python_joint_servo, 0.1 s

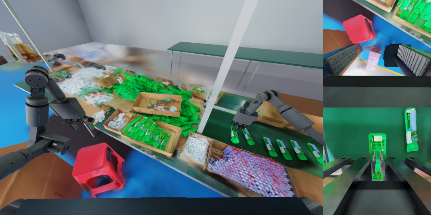R joints -75 51 92 -89 51 94 40, 557 -537 121, 15 -8 -99, -42 -91 1, 8. L joints 37 80 -91 -110 -54 149 -54, 431 418 295, 2 -2 -100, -3 -100 2, 81. Torso joints 154. Base. Camera 56 0 774, 75 0 -66, 0 -100 -1
right.servo_j([-1.312, 0.893, 1.601, -1.558, 0.882, 1.635, 0.697])
right.gripper.move(0.008)
left.servo_j([0.653, 1.403, -1.586, -1.926, -0.937, 2.594, -0.948])
left.gripper.move(0.081)
torso.move(0.154)
base.move(0.000, 0.000, 0.000)

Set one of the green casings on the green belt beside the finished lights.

right.servo_j([-1.267, 0.912, 1.614, -1.327, 0.857, 1.528, 0.533])
right.gripper.move(0.020)
base.move(0.000, 0.000, -0.001)
